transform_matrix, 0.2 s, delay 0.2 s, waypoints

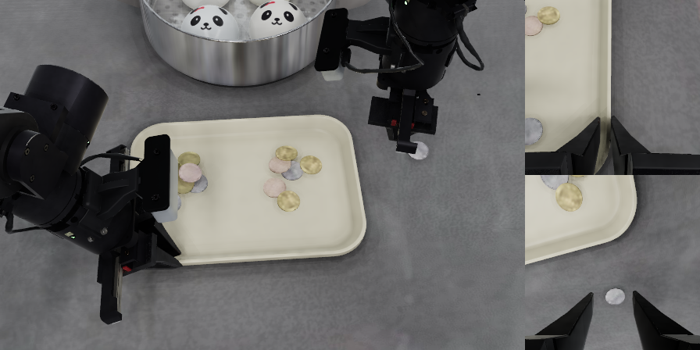R 388 -142 56, 5 0 -100, 96 -28 5, 33. L 268 97 22, -1 -53 -85, -100 1 1, 9. Camera -33 31 620, 54 -4 -84, -8 -100 0
right matrix: 0.277 0.959 0.051 0.388 0.961 -0.277 -0.003 -0.142 0.011 0.050 -0.999 0.056; gripper: 0.033
left matrix: -0.007 -1.000 -0.011 0.268 -0.849 0.012 -0.527 0.097 0.528 0.005 -0.850 0.022; gripper: 0.009

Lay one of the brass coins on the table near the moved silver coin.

right matrix: 0.107 0.994 0.031 0.375 0.994 -0.107 0.007 -0.058 0.010 0.030 -0.999 0.068; gripper: 0.032
left matrix: -0.011 -1.000 -0.022 0.268 -0.853 0.021 -0.521 0.097 0.521 0.013 -0.853 0.022; gripper: 0.002
